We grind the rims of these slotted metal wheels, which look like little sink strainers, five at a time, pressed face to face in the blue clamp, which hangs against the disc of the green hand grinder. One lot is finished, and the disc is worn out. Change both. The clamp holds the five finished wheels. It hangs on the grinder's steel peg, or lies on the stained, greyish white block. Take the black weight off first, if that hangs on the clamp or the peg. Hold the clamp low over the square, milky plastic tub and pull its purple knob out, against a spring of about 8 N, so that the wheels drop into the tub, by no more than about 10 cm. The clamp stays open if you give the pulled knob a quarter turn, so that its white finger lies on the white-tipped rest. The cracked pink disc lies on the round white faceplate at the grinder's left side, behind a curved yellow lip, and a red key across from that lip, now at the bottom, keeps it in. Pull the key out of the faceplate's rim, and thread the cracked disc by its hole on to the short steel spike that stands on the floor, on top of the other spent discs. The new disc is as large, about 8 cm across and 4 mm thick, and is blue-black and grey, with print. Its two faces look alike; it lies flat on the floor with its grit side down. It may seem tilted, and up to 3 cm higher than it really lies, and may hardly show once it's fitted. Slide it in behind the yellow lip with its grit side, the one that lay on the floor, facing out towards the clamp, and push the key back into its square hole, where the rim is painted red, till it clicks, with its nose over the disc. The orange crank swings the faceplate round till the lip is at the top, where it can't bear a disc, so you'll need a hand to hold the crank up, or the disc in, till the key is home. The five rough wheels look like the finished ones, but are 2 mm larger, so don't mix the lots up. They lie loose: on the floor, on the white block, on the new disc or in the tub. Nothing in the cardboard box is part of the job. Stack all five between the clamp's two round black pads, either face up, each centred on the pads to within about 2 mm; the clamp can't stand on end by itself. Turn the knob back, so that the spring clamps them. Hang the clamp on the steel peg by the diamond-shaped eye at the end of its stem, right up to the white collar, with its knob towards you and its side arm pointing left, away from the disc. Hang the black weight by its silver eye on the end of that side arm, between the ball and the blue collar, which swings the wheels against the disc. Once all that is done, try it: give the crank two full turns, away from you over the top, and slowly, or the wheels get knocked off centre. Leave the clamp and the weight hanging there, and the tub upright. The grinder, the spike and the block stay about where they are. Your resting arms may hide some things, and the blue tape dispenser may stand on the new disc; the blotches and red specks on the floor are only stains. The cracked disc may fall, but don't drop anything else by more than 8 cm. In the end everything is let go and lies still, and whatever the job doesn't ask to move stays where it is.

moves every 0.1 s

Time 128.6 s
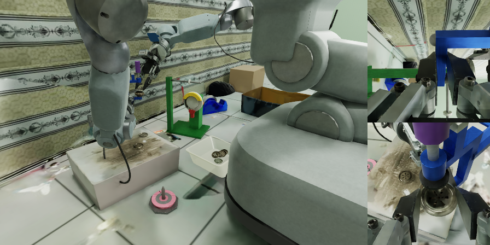C524 R454559464468564431410501543036e566490515 L447567464499500600500400500010e471492343

R498504490
R500501493
R500498494
R500498494
R500498494
R500498494
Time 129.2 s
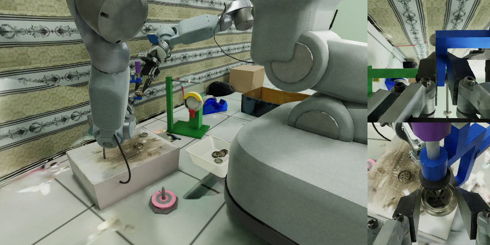C524 R454560463468564431410501543036e566490514 L447567464499500600500400500010e471492343

R500498494
R500499496
hold
hold
